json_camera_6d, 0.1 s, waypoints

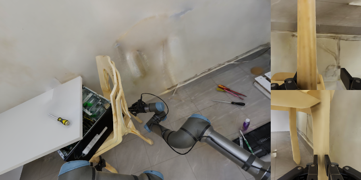R -59 174 1345, -86 12 49, 17 -84 51, 17. L -308 543 1183, -27 -45 85, -85 52 0, 77. Camera 1349, -35 -61 -71
{"right": {"position": [-0.059, 0.174, 1.345], "rotation": [-0.476, -0.529, -0.703, 0.173, -0.840, 0.515], "gripper": 0.017}, "left": {"position": [-0.308, 0.543, 1.183], "rotation": [0.445, 0.724, 0.528, -0.853, 0.522, 0.002], "gripper": 0.077}}

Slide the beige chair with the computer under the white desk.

{"right": {"position": [-0.068, 0.179, 1.343], "rotation": [-0.476, -0.530, -0.702, 0.172, -0.839, 0.516], "gripper": 0.016}, "left": {"position": [-0.322, 0.546, 1.186], "rotation": [0.451, 0.721, 0.526, -0.848, 0.530, 0.001], "gripper": 0.076}}
